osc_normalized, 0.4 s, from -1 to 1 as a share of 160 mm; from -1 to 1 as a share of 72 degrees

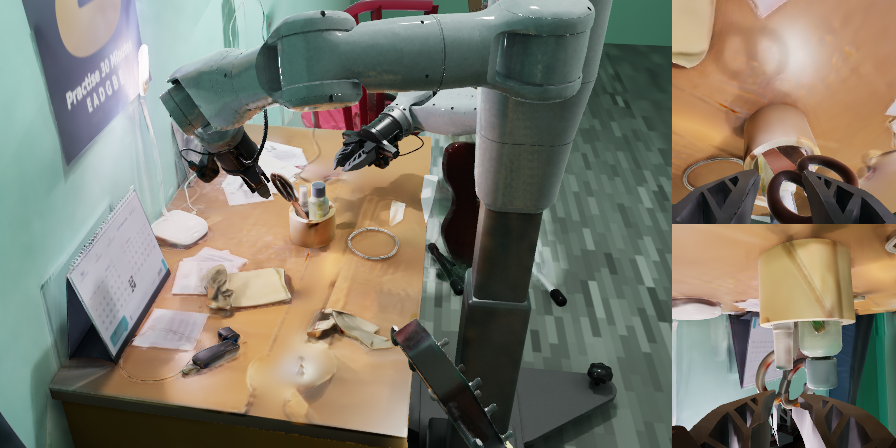R 312 -184 122, 58 78 -24, -80 60 5, 16. L 433 2 160, -27 -43 -86, 60 -77 20, 24. Camera 132 1123 831, 12 -83 -55, -99 -14 0

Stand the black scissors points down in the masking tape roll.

[0.000, 0.000, 0.000, 0.000, 0.000, 0.000, 0.61, 0.022, 0.028, 0.031, 0.026, -0.110, -0.053, 0.38]
